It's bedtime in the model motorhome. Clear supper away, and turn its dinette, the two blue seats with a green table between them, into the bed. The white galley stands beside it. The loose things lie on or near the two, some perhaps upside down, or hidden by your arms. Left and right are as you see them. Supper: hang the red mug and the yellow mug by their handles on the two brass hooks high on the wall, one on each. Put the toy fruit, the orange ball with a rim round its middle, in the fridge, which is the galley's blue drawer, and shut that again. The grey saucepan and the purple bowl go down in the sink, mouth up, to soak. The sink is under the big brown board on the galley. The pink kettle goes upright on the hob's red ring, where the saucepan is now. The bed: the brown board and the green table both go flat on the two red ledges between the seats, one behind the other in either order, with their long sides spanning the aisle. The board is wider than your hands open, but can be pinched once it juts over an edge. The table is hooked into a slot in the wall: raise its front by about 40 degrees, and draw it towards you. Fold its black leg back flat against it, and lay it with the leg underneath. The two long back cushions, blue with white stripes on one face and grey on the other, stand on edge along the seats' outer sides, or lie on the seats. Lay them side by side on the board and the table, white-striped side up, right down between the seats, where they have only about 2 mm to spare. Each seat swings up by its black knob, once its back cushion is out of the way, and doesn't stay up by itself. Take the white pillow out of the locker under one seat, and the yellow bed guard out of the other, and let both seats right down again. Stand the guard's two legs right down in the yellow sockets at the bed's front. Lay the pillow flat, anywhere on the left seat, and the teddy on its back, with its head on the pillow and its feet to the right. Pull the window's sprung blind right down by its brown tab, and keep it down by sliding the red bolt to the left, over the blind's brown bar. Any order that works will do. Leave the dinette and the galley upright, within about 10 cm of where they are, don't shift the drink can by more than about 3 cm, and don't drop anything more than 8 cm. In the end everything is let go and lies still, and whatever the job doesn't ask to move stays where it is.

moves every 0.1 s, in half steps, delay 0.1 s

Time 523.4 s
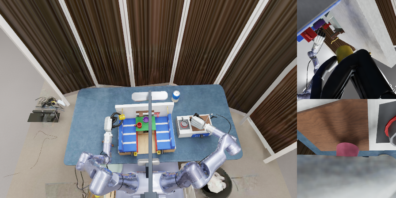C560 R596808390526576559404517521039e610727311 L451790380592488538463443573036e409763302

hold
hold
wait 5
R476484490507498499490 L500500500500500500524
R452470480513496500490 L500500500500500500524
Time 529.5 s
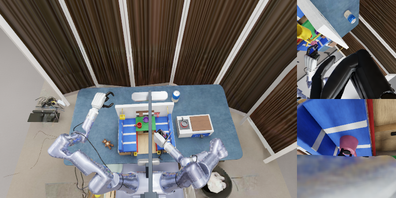C560 R527808356532576557406518530052e603748312 L441753397587545522511439579048e399704308

hold
hold
R482474518493490510500
R464448536483480521500
R457430546485476521500
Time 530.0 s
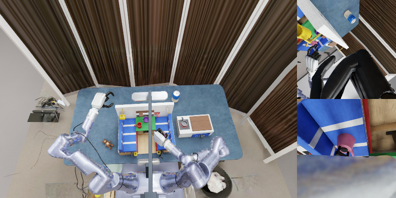C560 R525805359525580554404513525052e605742313 L441753397587545522511439579048e399704308

R458434544486476520500
R456436543483478521500
R453436544485482521500
R449448535485496521500
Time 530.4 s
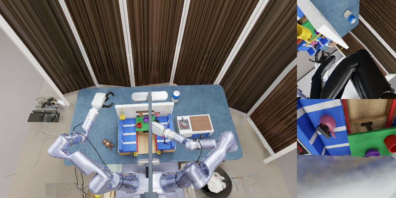C560 R515791368502590544401497510052e607724315 L441753397587545522511439579048e399704308

R446460527483508521500e467480539
R442470513480518521500e447466556
R453478512482526518500
R455492504480528517500
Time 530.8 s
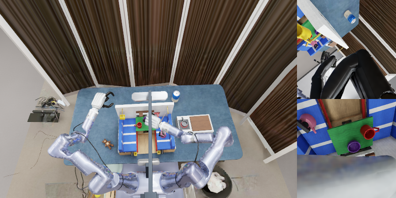C560 R504783373490594533403483519052e601721322 L441753397587545522511439579048e399704308

R456496503481530515500
R461504498481530515500
R463508497481528515500
R467516499480528517500
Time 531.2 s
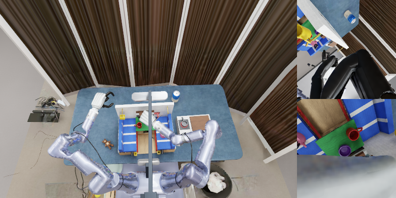C560 R496782374485596523412477541052e588721331 L441753397587545522511439579048e399704308

R469518500479526519500
R476530499479526519500
R478534500479526519500
R481540497479522519500
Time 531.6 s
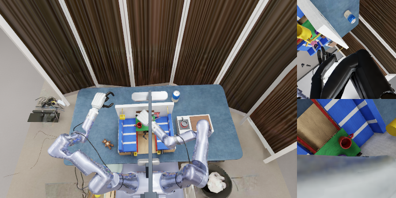C560 R490787374476596513425473561052e579730334 L441753397587545522511439579048e399704308

R487536498483518516500
R494534499487514512500
R496518500494508508500
R496514498495506506500
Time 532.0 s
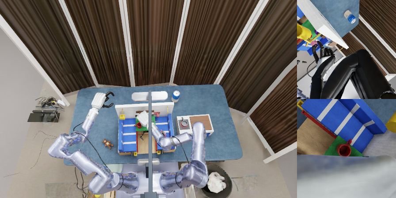C560 R487793374467594506436473572052e575738334 L441753397587545522511439579048e399704308

R497516501492508507500
R498518499492508507500
R498518499493506505500
R496518498495506506500
